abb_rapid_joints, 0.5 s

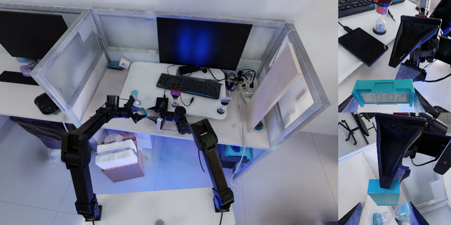R joints 20 140 84 68 -59 -61, 480 36 145, 17 98 9, 34 -14 93, 55. L joints -12 118 90 -17 48 23, 479 74 154, 29 -82 -49, -86 -45 24, 62. Camera -103 -49 989, 57 -3 -82, -6 -100 0
T_ROB_R: MoveAbsJ [20.0,139.8,84.3,67.8,-58.8,-60.8], vmax, fine, tool0;
T_ROB_R: g_MoveTo 55.2;
T_ROB_L: MoveAbsJ [-12.1,117.8,90.1,-17.0,47.5,22.9], vmax, fine, tool0;
T_ROB_L: g_MoveTo 62.1;

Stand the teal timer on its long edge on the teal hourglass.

T_ROB_R: MoveAbsJ [17.9,126.7,59.9,79.2,-50.0,-51.4], vmax, fine, tool0;
T_ROB_R: g_MoveTo 55.3;
T_ROB_L: MoveAbsJ [-10.6,114.7,90.4,-6.5,35.0,12.0], vmax, fine, tool0;
T_ROB_L: g_MoveTo 47.9;
